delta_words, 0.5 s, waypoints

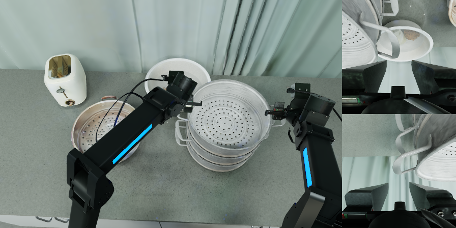R 387 665 451, 8 59 80, -100 0 10, 41. L 12 667 474, 7 78 63, -99 1 10, 44. Camera 949, -1 84 54, 100 1 0

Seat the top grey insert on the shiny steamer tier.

R right 7 down 4 near 4 tipaway 0 close 2 L right 3 down 6 away 5 tipleft 1 close 1
